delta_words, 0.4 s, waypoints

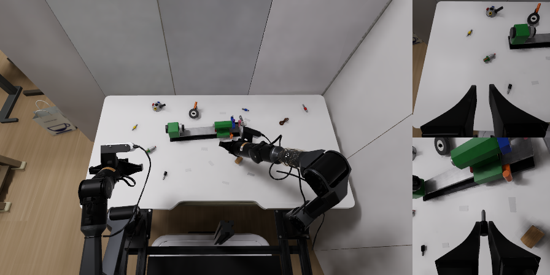R 102 912 423, -40 80 45, 89 46 -4, 10. L -285 754 294, -3 77 64, 100 0 5, 16. Camera 1012, 0 89 46, 100 0 0

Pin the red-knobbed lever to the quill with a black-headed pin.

R right 29 up 25 away 42 tipnear 18 cw 27 tipleft 10 close 10 L right 0 tipaway 0 open 1
